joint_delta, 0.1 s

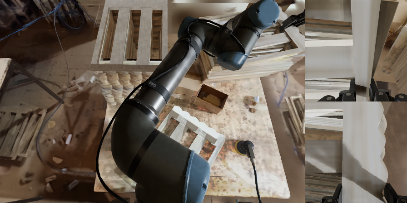R joints -78 -130 -54 -67 92 -3, 855 -400 246, 33 8 -94, 25 -97 0, 62. L joints -121 -139 -43 -64 111 140, 757 -41 251, 48 12 -87, -25 97 0, 21. Camera 193 206 832, 41 3 -91, 3 -100 -2

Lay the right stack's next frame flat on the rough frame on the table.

R501502504494500501459 L500501506494500500479
